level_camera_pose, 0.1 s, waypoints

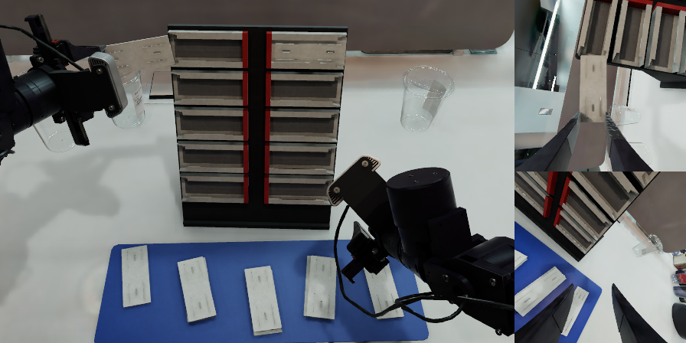R 157 566 402, -14 63 77, 73 -45 51, 51. L -216 435 561, 49 23 84, 16 92 -34, 38. Camera 708, 0 77 64, 100 1 0
R539641350486563577573455551051 L446609390549523584516592466038

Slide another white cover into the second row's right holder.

R544649344493566575579458545052 L446609390549523584516592465028
